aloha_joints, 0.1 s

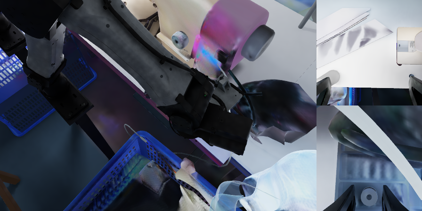R joints -70 119 75 -36 -31 -68, 221 -514 10, 54 2 -84, 2 -100 -1, 34. L joints 14 77 97 -83 5 10, 274 211 297, 45 1 -89, 4 -100 0, 98. Camera -27 -598 559, 30 33 -89, 71 -70 -2
[0.243, 1.342, 1.690, -1.457, 0.096, 0.182, 1.00, -1.217, 2.074, 1.317, -0.620, -0.539, -1.183, 0.35]

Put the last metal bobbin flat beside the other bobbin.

[0.243, 1.342, 1.690, -1.457, 0.096, 0.182, 1.00, -1.215, 2.079, 1.300, -0.597, -0.510, -1.158, 0.35]
